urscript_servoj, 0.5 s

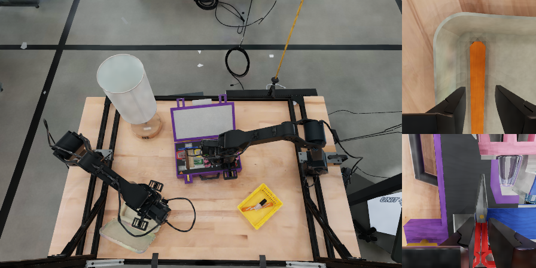R joints -2 115 79 -53 -1 -9, 19 -92 51, 0 1 -100, 99 11 0, 10. L joints -33 103 60 -48 0 -15, -168 214 43, 0 0 -100, -95 31 0, 24. Camera -299 4 1055, 41 1 -91, 1 -100 -1
servoj([-0.0361, 2.0133, 1.3872, -0.9240, -0.0095, -0.1546]) # right
rq_move(223) # right
servoj([-0.5686, 1.7931, 1.0489, -0.8315, -0.0005, -0.2590]) # left
rq_move(178) # left

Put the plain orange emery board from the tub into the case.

rq_move(255) # right
servoj([-0.5610, 1.8104, 1.0134, -0.7743, 0.0069, -0.2595]) # left
rq_move(177) # left
